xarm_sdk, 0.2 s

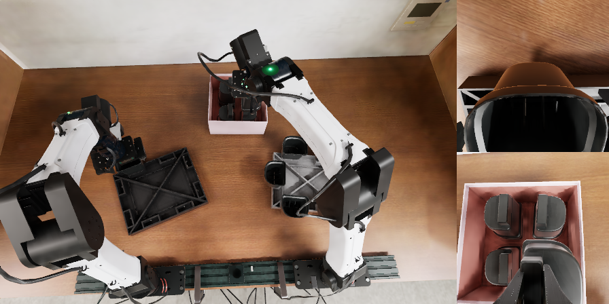R 501 -51 209, 55 2 -83, -3 -100 -4, 12. L 329 322 84, -1 -1 -100, 35 -94 0, 95. Camera 66 22 794, 37 -1 -93, -4 -100 -1
right.set_servo_cartesian([500.8, -50.6, 209.1, -177.1, -33.6, -3.4])
right.set_gripper_position(105)
left.set_servo_cartesian([328.8, 322.1, 84.0, 179.9, 0.7, 20.7])
left.set_gripper_position(846)

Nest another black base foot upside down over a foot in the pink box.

right.set_servo_cartesian([485.0, -38.9, 199.4, -178.1, -31.7, -2.4])
right.set_gripper_position(0)
left.set_servo_cartesian([328.8, 322.1, 84.1, 179.9, 0.6, 20.8])
left.set_gripper_position(850)
